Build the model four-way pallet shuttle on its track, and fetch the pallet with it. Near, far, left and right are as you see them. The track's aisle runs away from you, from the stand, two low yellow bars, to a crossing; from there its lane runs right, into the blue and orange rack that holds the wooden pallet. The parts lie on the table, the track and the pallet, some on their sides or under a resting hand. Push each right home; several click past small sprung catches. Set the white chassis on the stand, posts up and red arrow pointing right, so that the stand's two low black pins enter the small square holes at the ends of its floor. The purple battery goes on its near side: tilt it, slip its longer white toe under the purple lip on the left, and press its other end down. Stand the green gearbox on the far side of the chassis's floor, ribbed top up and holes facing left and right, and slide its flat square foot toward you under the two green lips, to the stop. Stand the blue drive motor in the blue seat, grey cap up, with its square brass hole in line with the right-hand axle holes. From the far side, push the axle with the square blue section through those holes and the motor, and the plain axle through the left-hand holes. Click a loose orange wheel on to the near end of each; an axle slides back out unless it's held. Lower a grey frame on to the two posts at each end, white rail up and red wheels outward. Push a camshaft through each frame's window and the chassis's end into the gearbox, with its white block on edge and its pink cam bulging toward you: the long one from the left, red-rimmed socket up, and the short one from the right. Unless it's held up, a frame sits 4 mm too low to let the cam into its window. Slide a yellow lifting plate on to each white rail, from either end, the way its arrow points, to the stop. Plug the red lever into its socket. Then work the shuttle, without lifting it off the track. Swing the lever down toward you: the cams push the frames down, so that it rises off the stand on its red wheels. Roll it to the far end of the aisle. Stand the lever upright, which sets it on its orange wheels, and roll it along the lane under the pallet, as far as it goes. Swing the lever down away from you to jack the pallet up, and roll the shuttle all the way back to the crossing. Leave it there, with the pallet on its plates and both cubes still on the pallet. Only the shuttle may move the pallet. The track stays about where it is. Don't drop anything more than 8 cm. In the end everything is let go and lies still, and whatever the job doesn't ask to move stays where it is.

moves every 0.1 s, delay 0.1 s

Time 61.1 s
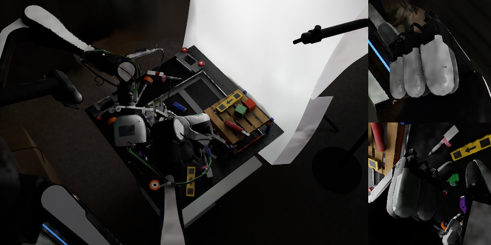C560 R511744361487594468463466414016 L463764380460592497507500400039

L498515496
L499513498
L500511498
L500510499
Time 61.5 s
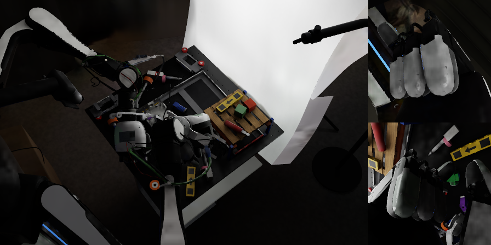C560 R511744361487594468463466414016 L463769379459591498507501400039

L500509499
L500506499
L500506499
L500506499
